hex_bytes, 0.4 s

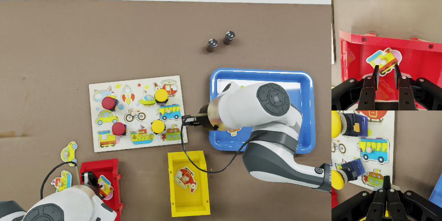R 74 820 77, -42 91 -4, 90 42 11, 1. L -189 801 -129, 3 100 0, 22 -1 -98, 28. Camera 867, 1 99 14, 100 -1 0

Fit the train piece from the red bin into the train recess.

800800800800800807FEE800803881802803800AD0
